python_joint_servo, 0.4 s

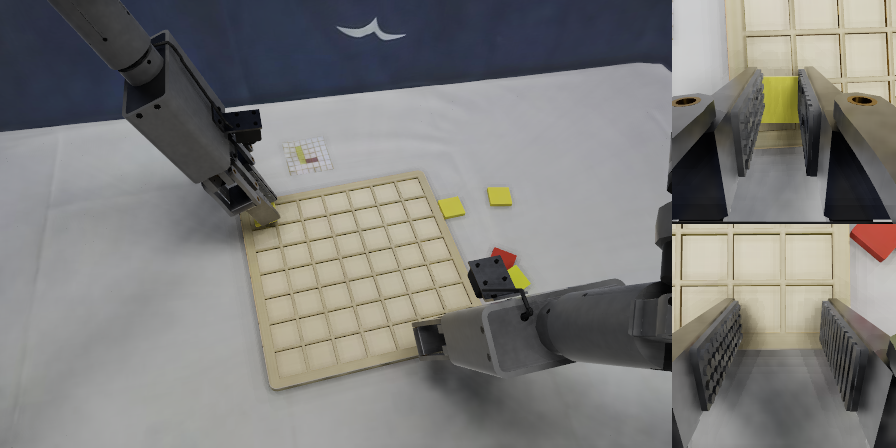R joints -51 93 45 -108 14 106 67, 397 -85 24, 43 5 -90, 9 -100 -2, 41. L joints 16 93 -52 -39 -70 80 46, 568 90 35, -5 -38 -92, -100 -4 7, 17. Camera 186 62 519, 58 -8 -81, -15 -99 -1
right.servo_j([-0.891, 1.625, 0.787, -1.883, 0.238, 1.850, 1.171])
right.gripper.move(0.041)
left.servo_j([0.280, 1.628, -0.909, -0.672, -1.221, 1.393, 0.806])
left.gripper.move(0.017)

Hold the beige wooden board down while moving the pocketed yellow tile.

right.gripper.move(0.043)
left.servo_j([0.279, 1.634, -0.908, -0.656, -1.223, 1.388, 0.817])
left.gripper.move(0.015)
